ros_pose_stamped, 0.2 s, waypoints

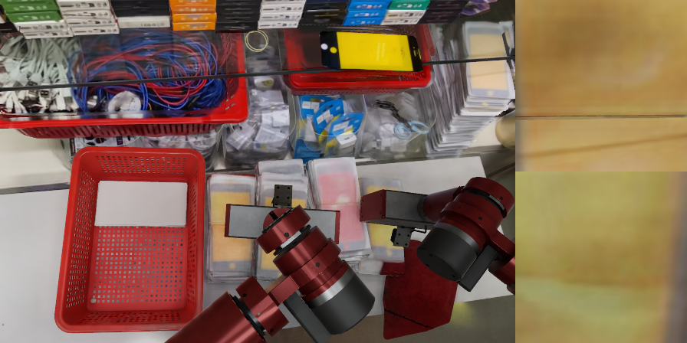R 493 -139 38, 13 3 -99, 19 98 5, 78. L 494 67 97, 21 -19 -96, -19 -97 16, 78. Camera 367 208 781, 29 -15 -94, -12 -99 12
right_pose: {position: {x: 0.4926, y: -0.1386, z: 0.0382}, orientation: {x: 0.098, y: 0.993, z: 0.020, w: 0.062}}
right_gripper: {position: 0.0776}
left_pose: {position: {x: 0.4936, y: 0.0675, z: 0.0966}, orientation: {x: 0.986, y: -0.084, z: 0.114, w: 0.089}}
left_gripper: {position: 0.0777}

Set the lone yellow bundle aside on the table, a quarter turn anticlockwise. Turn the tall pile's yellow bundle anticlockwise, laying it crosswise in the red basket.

right_pose: {position: {x: 0.4929, y: -0.1390, z: 0.0324}, orientation: {x: 0.097, y: 0.993, z: 0.019, w: 0.063}}
right_gripper: {position: 0.0777}
left_pose: {position: {x: 0.4929, y: 0.0653, z: 0.0936}, orientation: {x: 0.986, y: -0.085, z: 0.118, w: 0.077}}
left_gripper: {position: 0.0775}
